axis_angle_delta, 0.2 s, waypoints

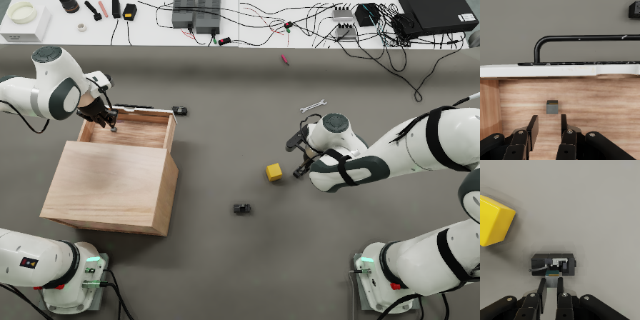R 339 -282 58, 0 0 -100, 70 -71 0, 16. L 462 449 176, 0 -1 -100, -8 -100 1, 30. Camera -54 -17 1074, 39 -1 -92, 0 -100 1

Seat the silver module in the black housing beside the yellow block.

right position: 0.2 0.0 -0.5; rotation: -0.97 0.13 -0.18 0.2; gripper: 0.0
left position: 0.0 0.0 0.0; gripper: 3.1
